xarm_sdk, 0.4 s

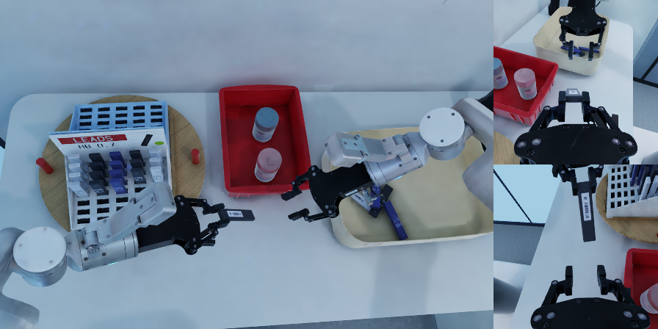R 484 49 192, -26 80 -54, 97 23 -12, 31. L 458 182 218, 28 -91 -29, -94 -32 9, 19. Camera 300 203 868, 35 -10 -93, -3 -99 10
right.set_servo_cartesian([484.0, 48.7, 192.4, -167.4, -56.1, 92.8])
right.set_gripper_position(371)
left.set_servo_cartesian([458.2, 181.9, 218.1, 162.9, -72.3, -54.9])
left.set_gripper_position(228)

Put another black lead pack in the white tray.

right.set_servo_cartesian([496.8, 6.1, 194.2, -167.1, -50.6, 86.1])
right.set_gripper_position(372)
left.set_servo_cartesian([462.9, 201.3, 220.2, 161.4, -67.8, -44.6])
left.set_gripper_position(81)
